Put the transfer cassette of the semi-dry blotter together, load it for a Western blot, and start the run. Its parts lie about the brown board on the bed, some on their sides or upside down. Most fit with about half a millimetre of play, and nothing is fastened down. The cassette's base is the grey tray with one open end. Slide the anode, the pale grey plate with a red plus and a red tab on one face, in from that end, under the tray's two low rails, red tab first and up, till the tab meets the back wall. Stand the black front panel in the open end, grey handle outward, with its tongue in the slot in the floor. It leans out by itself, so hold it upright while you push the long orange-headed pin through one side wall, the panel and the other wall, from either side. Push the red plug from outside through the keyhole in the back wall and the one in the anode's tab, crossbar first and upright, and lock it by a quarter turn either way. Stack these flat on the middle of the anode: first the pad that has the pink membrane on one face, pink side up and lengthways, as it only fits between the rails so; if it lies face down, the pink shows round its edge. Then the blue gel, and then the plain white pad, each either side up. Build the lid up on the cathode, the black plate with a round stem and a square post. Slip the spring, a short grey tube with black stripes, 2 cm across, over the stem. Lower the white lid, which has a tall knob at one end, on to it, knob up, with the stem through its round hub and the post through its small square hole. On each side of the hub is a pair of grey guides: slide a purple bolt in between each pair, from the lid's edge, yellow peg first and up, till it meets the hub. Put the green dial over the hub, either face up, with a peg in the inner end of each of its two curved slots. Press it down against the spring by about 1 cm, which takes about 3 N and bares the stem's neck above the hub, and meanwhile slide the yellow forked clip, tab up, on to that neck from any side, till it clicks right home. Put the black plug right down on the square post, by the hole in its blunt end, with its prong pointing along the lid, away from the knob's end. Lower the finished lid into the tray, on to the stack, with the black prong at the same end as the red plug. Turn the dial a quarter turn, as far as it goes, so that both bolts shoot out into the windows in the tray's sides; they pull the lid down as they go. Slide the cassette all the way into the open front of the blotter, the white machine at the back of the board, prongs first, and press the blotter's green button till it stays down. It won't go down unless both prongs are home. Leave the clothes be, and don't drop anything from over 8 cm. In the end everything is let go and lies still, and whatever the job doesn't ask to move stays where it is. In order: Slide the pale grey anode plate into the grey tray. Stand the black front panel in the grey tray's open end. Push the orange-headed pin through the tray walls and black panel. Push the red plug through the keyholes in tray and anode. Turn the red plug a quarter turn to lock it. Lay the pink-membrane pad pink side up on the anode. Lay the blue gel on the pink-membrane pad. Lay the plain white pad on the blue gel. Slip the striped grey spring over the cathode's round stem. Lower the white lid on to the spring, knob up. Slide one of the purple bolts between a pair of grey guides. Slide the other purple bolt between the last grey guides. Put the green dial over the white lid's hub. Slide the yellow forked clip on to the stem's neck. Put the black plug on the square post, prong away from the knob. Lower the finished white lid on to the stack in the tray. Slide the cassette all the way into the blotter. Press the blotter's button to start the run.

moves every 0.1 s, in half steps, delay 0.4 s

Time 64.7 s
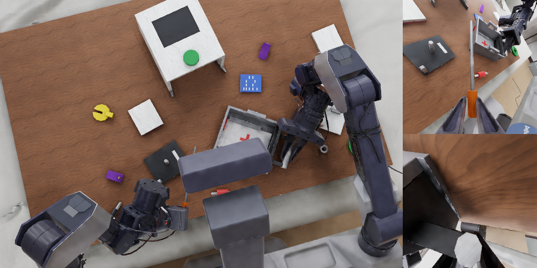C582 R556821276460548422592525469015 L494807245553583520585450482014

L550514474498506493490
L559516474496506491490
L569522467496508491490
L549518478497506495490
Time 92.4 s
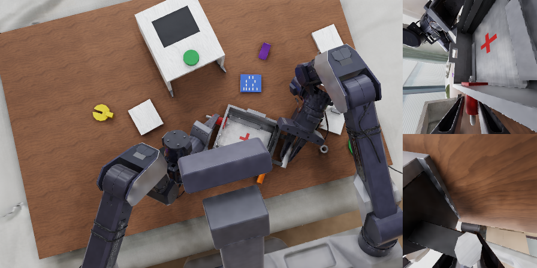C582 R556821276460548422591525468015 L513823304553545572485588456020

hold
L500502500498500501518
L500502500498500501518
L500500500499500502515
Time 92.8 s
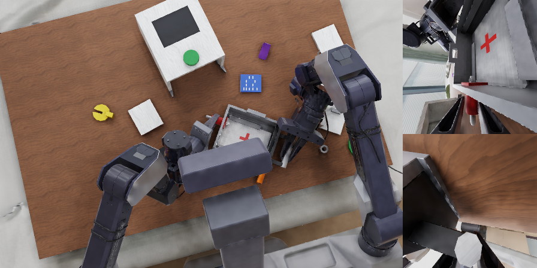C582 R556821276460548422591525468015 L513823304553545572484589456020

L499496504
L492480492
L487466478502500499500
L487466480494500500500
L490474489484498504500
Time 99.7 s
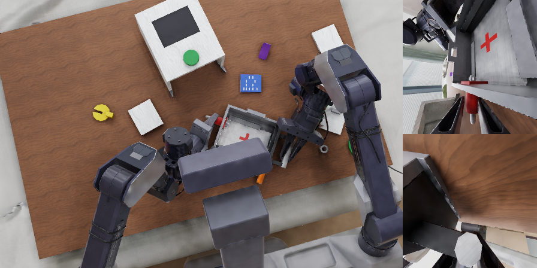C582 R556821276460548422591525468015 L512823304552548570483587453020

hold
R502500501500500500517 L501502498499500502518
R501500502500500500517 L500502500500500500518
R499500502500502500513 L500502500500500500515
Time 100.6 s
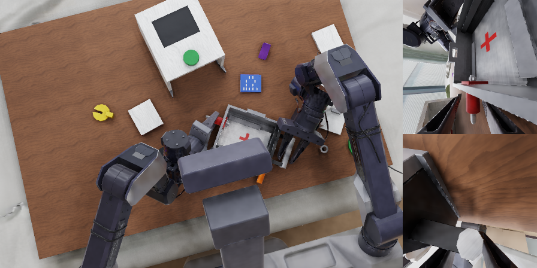C582 R556821276460548422592525468030 L513823304553545572484589456037

R521454539525492500500 L473456491487508517540
R528444541532490498500 L465456499486512523540
R519456530525494500500 L473460507492508514533
R519452528525494500500 L472460513494506513514
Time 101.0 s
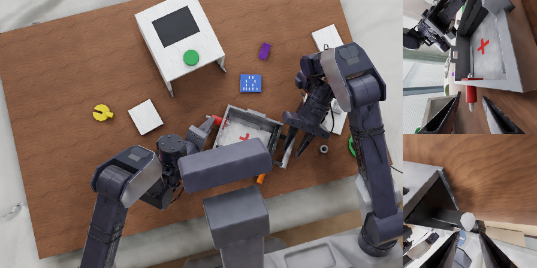C582 R559816280461550422592525470030 L509820299553549569481587454037

R526446528527490499500 L461472506487510519505
R524448527525492500500 L463474507488508515500
R523446529529492500500 L454466519490508516500
R530442529533490499500 L443474514484514523500
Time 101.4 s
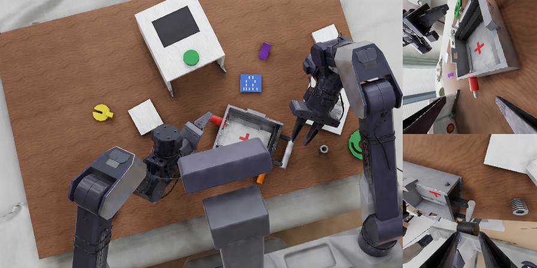C582 R564807286467563429594528482030 L504815297551563559464577447083

R518456519525494500500 L457478515491506516500
R512466516523494500500 L454478519491506516500
R515472512525490499500 L441490513483512524500
R508478510525492499500 L428494520480514528500
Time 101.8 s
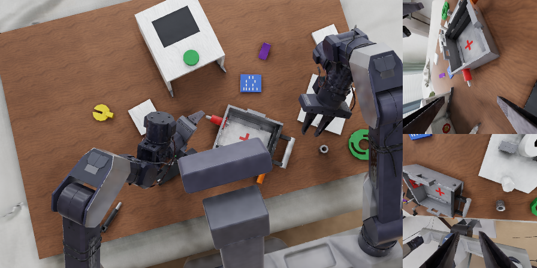C582 R569799290472574438595530493030 L497812297546575547450566443084

R503484505519494499500 L427494526480512528500
R500492500510496501500 L432506521480512528500
L439516519478514527500
L462516509485508517500
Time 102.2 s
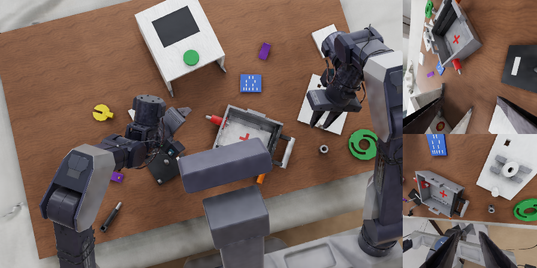C582 R572792294476583450596529503030 L487810299537586535436551442084

L471520509488508515500
L470524502485510519500
L471524509487508519500
L481526503485510517500
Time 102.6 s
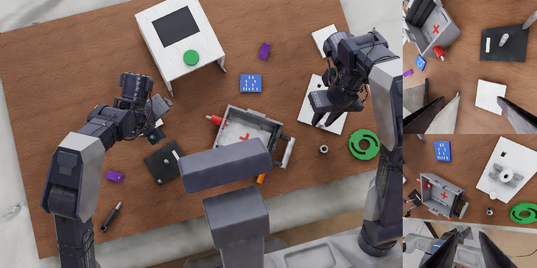C582 R572791294477586454595529507030 L474810304523595520423530443084

L489526503486510513500
L493526502489508511500
L492524500491506512500
L496520499491506510500
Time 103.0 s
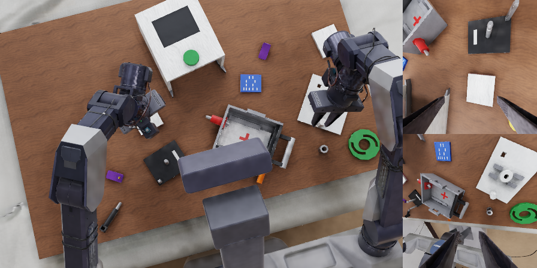C582 R572791294477586455595529507030 L468813305512599510416515447084

L499520498494506509500
L499520498493506511500
L499514498494504507500
L504508499
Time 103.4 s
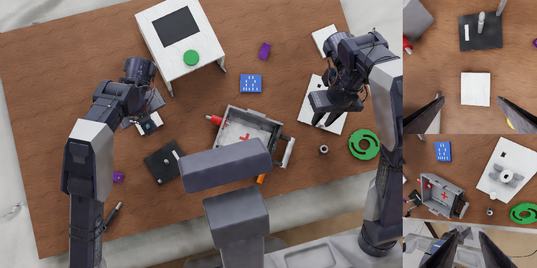C582 R572791294477586455595529507030 L467816305505600504414506450084

L505504497
hold
hold
hold
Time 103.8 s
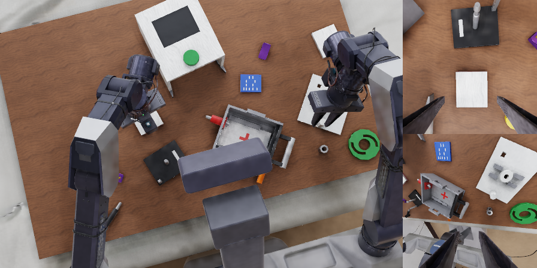C582 R572791294477586455595529507030 L466819306500600500413500451084

hold
hold
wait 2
L498516499
L498528499
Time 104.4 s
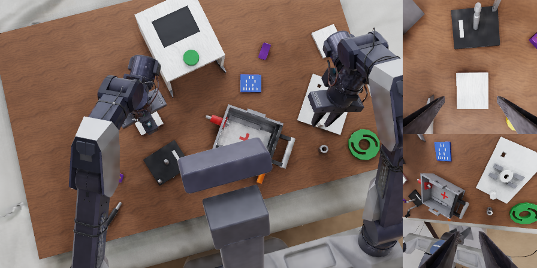C582 R572791294477586455595529507030 L466819305500600500412500452084

L496532499
L496528499
L496522501
L494520500
L496520501
L496514501
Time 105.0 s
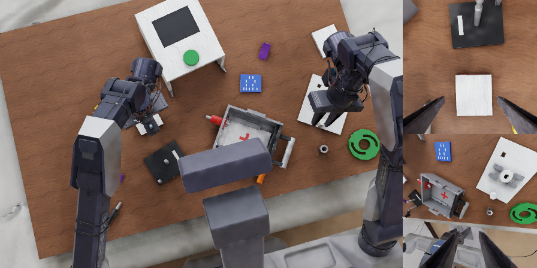C582 R572791294477586455595529507030 L467824305500600500412500453084

L496514501
L495516503
L496514501
L496508501
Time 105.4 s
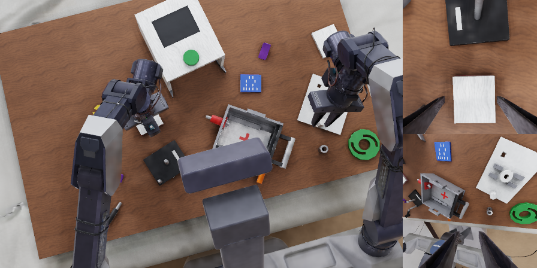C582 R572791294477586455595529507030 L467827305500600500412500453084

hold
L498500501
hold
L497500503500498500460
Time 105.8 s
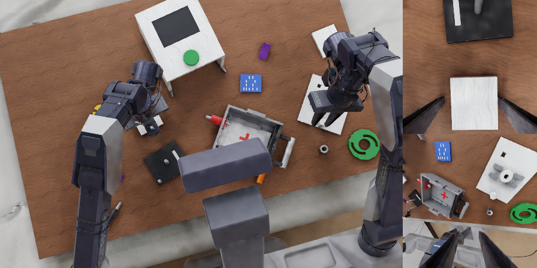C582 R572791294477586455595529507030 L467829305499600500412499453084

L498500501500498500460
L498502501500498500460
L498500499500500500460
L498500499500500500460
L498500499500498500460
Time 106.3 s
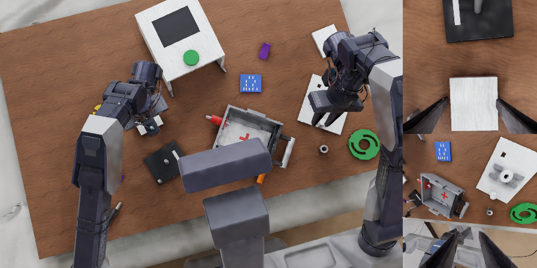C582 R572791294477586455595529507030 L466829305499600500412499453066

hold
hold
hold
hold
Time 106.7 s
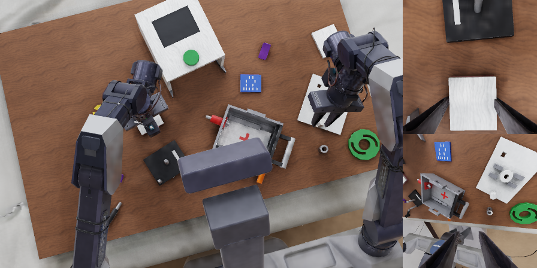C582 R572791294477586455595529507030 L466829305500600500412500453066

R491484487493506504500 L502478501501500498490
R480466474486512507500 L506456502
R464454472481516507540 L507454504511502490490
R450450476481518509540 L509460513521502483490
R458464487485514508540 L503468503516502486490
R454472494485512508530 L505464505516500486490
R438472500483514508518 L515462506519502482490
R434474501483514510506 L517460505521502483490
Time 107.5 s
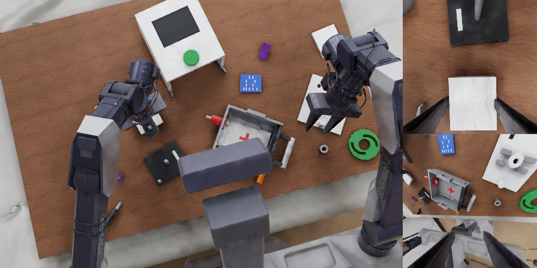C582 R567785289469580448594533495054 L467825305504600503412505452066

R432480507483512510500 L521456506521502483490
R430484512481512507500 L526454505521504483490
R426488515481512507500 L530452504522504481490
R452496508488508505500 L522464504514504487490
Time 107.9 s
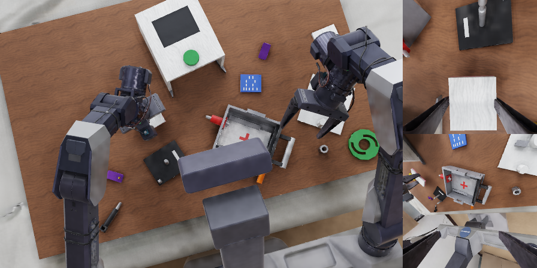C582 R555777288457570444590538479093 L469820305516598515414521454066

R454498510490508506500 L522464502513504489490
R441496519486512505500 L530460504516504486490
R427496526485512508500 L535454501519504482490
R452502516490506506500 L526464505516502488490
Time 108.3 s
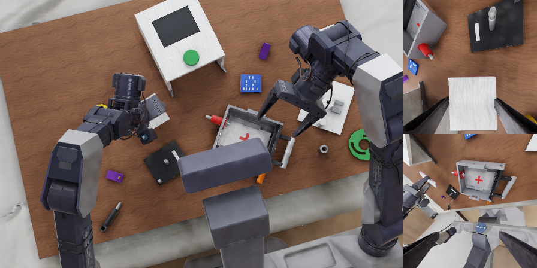C582 R543774290449562441586540468093 L472814306526594524416534457066

R454506519488508505500 L527464501514502487490
R439504525484512506500 L534460503517502484490
R430504531483514508500 L539452502520504480490
R454510519489508503500 L527464501514502487490
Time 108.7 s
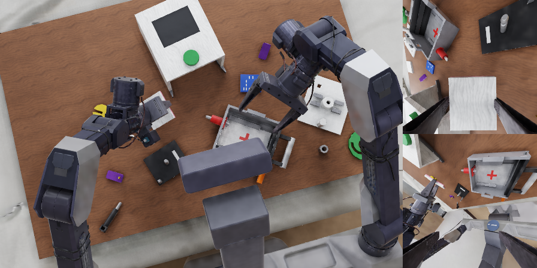C582 R532773293442555440581540458093 L476809306534588533419545462066

R457514522488508505500 L525464500514502487490
R446514531483514508500 L534458503519502484490
R439518535483514508500 L539454502520504480490
R446528537481516507500 L541450501522504479490
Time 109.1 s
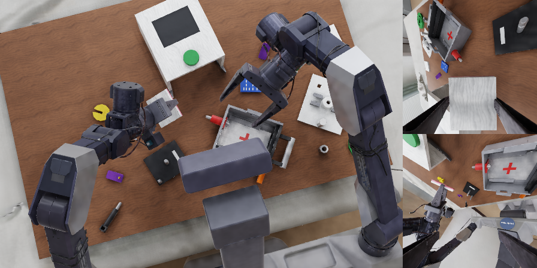C582 R520773298434546440575539447093 L481802306543580541424557468066

R457530538481516509500 L537454500522502479490
R468528533484512506500 L536458497519504482490
R481526526489510503500 L532464498517504482490
R488522520491508504500 L531466500517504482490
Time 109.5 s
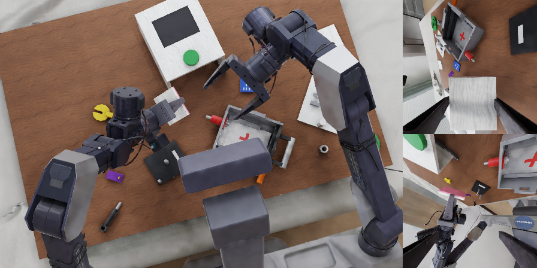C582 R510775305425535443567536435093 L487796307552569550432569476066

R496518515491508502500 L527472499517502484490
R499512512494506500500 L521480497511502489490
R501508504 L519484497511504490490
L519484499511502489490
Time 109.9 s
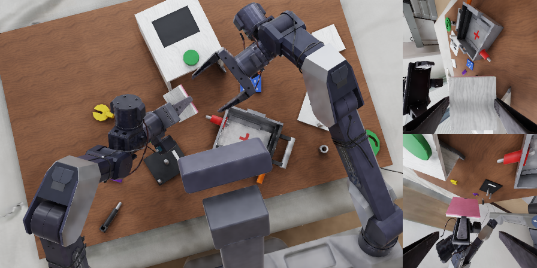C582 R505778310421527446561533428093 L492790307560557556439578485066

L519484499512502487490
L519488497512504487490
L515492498508502492490
L511494499511502490490
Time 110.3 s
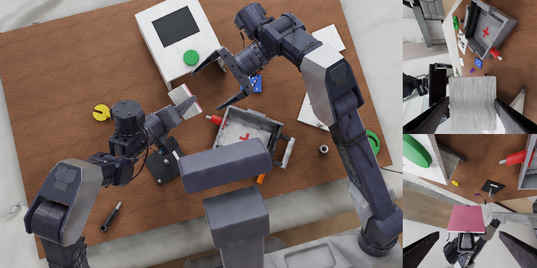C582 R504780311419525447558532425093 L494786307564547561446584493066

L510492501514502485490
L508498500512502485490
L507504498509502490490
L502502499505502495490
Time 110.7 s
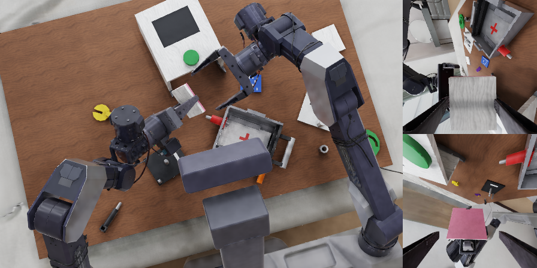C582 R504780311419525447558531425093 L496784307568537563452588500066

hold
L504498501
L504498501
L504498499
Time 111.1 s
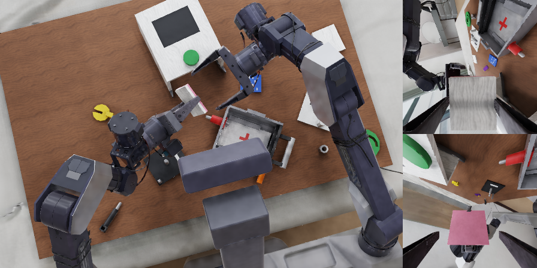C582 R505780312419525447558531425093 L498783307572526565460591507066

L504496499
L504498501
L502498501
hold
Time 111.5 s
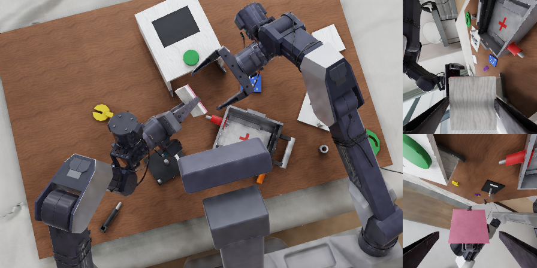C582 R505780312419525447558531425093 L498783307572526565460591508066

R488504493
R477506486
R474504481
R477500484
R483500487
R485502488
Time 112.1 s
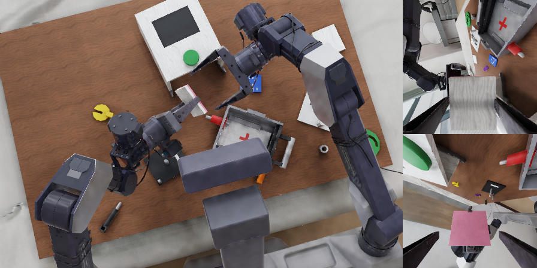C582 R503781311418525448557530424093 L498783307572526565460591508066

R484502490
R488500493
R488500491
R488502491
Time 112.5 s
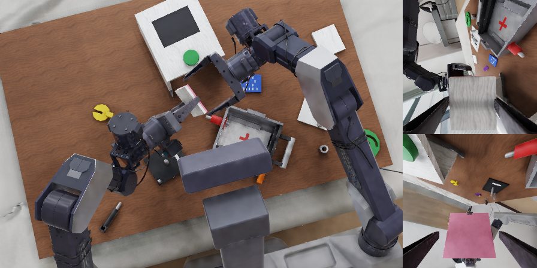C582 R499782309418525448558530424093 L498783307572526565460591508066

R492500492
R495498495
hold
hold
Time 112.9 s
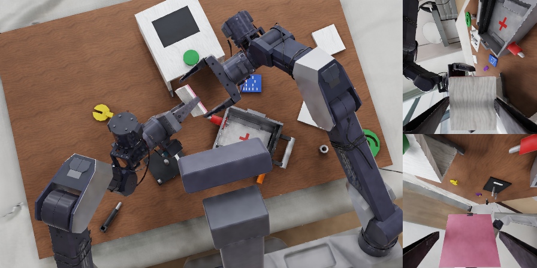C582 R497783307418525448558530424093 L498783307572526565460591508066

hold
R498498499500500500460
R498498499500500500460
R500500500500500500460
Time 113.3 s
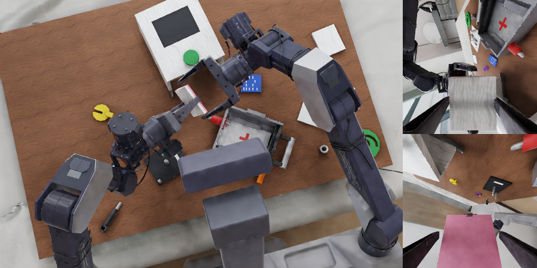C582 R496783307418524448558530424093 L498783307572526565460591508066

R500500500500500500460
R500500500500500500460
R500500500500500500460
hold
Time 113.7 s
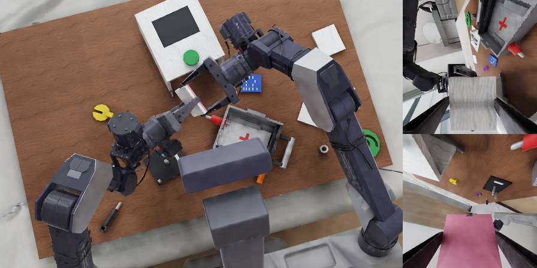C582 R496783307418525448558530424076 L498783307572526565460591508066

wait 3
L500500500500500500514
L500500500500500500513
L500500500500500500511
hold
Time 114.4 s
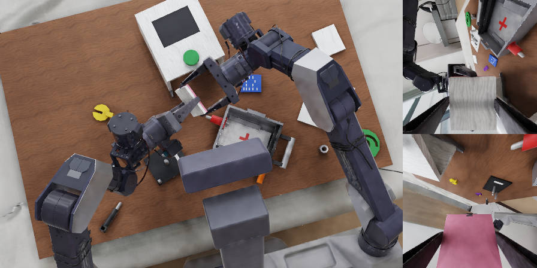C582 R496783307418525448558530424076 L498783307572526565460591508066

hold
hold
hold
hold
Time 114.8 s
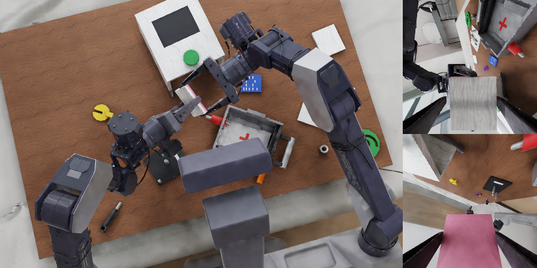C582 R496783307418525448558530424076 L498783307572525565460592508077

hold
L485494488
L469488475
L464484472497496497500
L465484476495492497500
R500500500508500494490 L475490479486488492500
R502502499516498488490 L480494480478484488500
R505500495522496481490 L474496481475480487500
R510502494527496478490 L468498479475480487500
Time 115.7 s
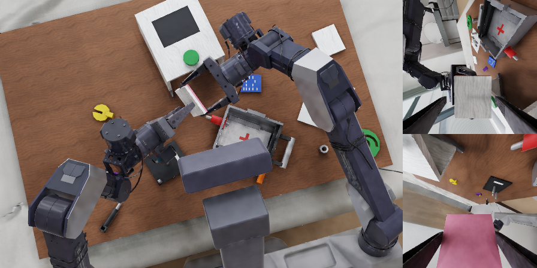C582 R496783307418525448558530424076 L494782302572526565462592506077

R515504492529496477490 L463500476475480487500
R519506491529498477490 L460502473473478486500
R525512486527496476490 L457504468472478488500
R527514484530496475490 L455502467472480488500
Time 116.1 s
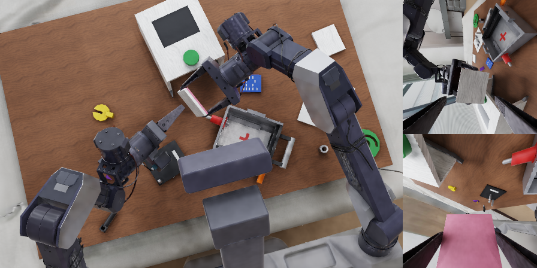C582 R498786306424543451563532430076 L488781298566531569473595484077

R530518481530496475490 L453502467473480486500
R531518477529496477490 L449502466475478487500
R535520478529496477490 L448506463475478487500
R537522479528496474490 L446508461473478486500
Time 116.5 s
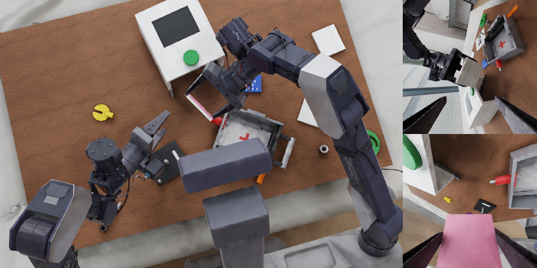C582 R503790305436566462571533438076 L481782292560539570486591461077

R537524477528496474490 L446508461473478486500
R538528475527496476490 L446506461473478486500
R540530475528496474490 L446506463473480486500
R539530477528496474490 L444506462474480489500
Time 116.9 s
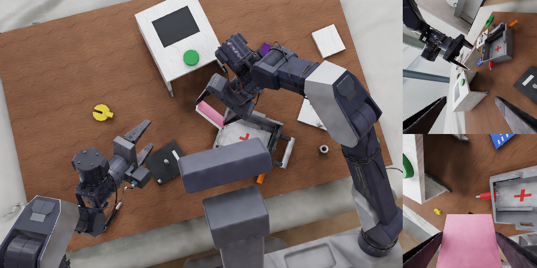C582 R509795301449582474578531445076 L473784286554546570501583445077

R535530476528496474490 L443506464474478489500
R536534474528496474490 L447506465473476486500
R534536474528494474490 L449506466473476486500
R533536476526494474490 L449506466475478487500
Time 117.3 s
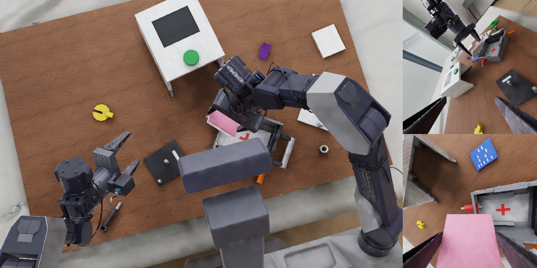C582 R517802298467594492584526452076 L463786279550555567518569430077

R529536479526496474490 L452506471475478487500
R526538480526496472490 L453506473472478488500
R522536479526494472490 L457504476472478488500
R517532482523496475490 L462504479476478487500
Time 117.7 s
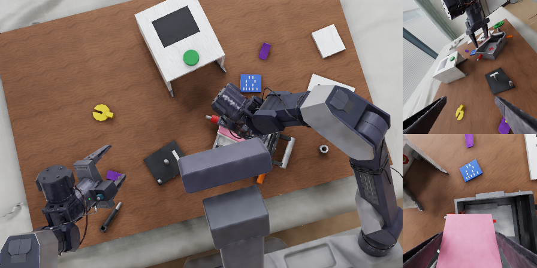C582 R524809295485598512590519460076 L454788271547563562535551422077

R510524486515496483490 L475502487486486492500
R506518491510496486490 L480504488485488494500
R505514495512498487490 L482504489483486493500
R503512497511498489490 L482504489484488491500
